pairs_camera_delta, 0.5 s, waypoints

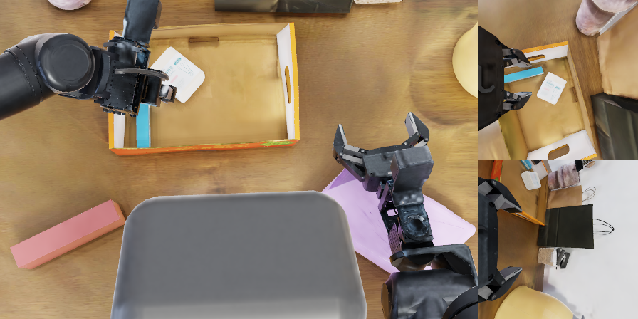R 213 -71 971, -17 -87 46, 99 -17 4, 107. L -155 -117 1037, 5 0 100, 98 20 -5, 57. Camera 1082, 0 -21 -98

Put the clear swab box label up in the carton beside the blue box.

L: position x=+29 y=-39 z=+10 rotation rx=-1.6 ry=+3.2 rz=+19.2 grip=+33
